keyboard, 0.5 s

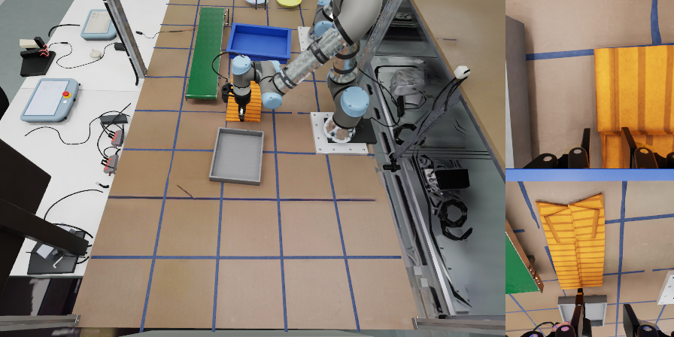R 68 697 1288, 0 79 -62, 100 -5 -5, 40. L -12 990 855, -1 100 0, 5 0 100, 31. Camera 1027, 4 87 49, 100 -4 0

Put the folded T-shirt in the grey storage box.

R> x1 L> f5 k1 x1
